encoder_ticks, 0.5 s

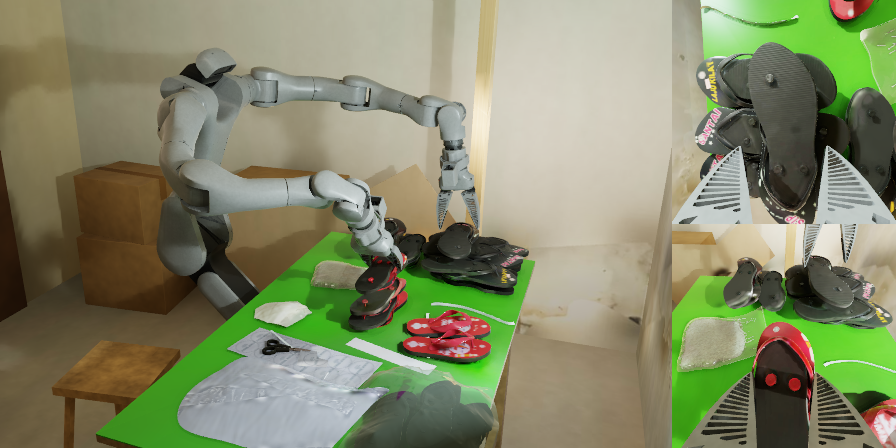R joints -16 -59 -62 -99 31 -25 60, 522 -68 142, 6 67 -74, 100 -5 3, 75. L joints -15 39 90 -66 0 25 -77, 656 272 151, 13 0 -99, -99 3 -13, 103. Camera 965 -1667 859, -32 88 -34, 94 34 0
1869,1381,1338,925,2398,1759,2730,75,1878,2497,3077,1298,2049,2328,1168,103

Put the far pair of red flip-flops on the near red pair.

1847,1386,1328,958,2385,1797,2723,34,1878,2497,3077,1298,2049,2328,1168,104
